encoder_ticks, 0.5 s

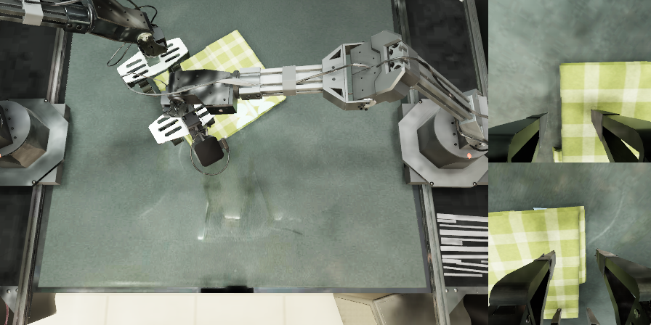R joints -1 49 -37 0 76 -123, 20 93 44, -1 3 -100, -52 85 3, 41. L joints 25 11 31 3 49 -98, 138 166 28, 0 -1 -100, 53 -85 1, 42. Camera -285 -24 862, 28 0 -96, 0 -100 0
2035,2601,1626,2043,2918,651,41,2328,2179,2398,2084,2600,935,42

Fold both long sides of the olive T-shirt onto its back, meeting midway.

2036,2618,1627,2042,2917,658,41,2328,2182,2400,2085,2600,934,40
